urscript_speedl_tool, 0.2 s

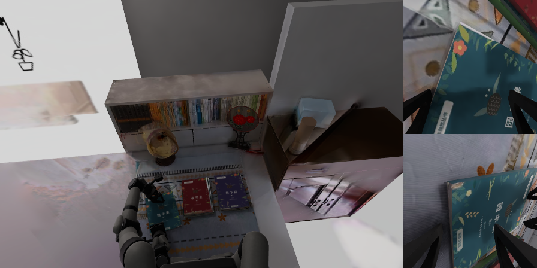R -257 1171 424, -22 76 61, -26 -64 72, 61. L -282 1171 617, 56 83 -4, 55 -41 -72, 90. Camera 1204, -2 71 70, 100 3 0

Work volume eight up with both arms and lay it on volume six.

speedl(in_tool([0.000, 0.000, 0.000, 0.00, 0.00, 0.00]), a=5) # right
rq_move(84) # right
speedl(in_tool([-0.034, 0.045, 0.020, -0.03, 0.02, 0.00]), a=5) # left
rq_move(2) # left
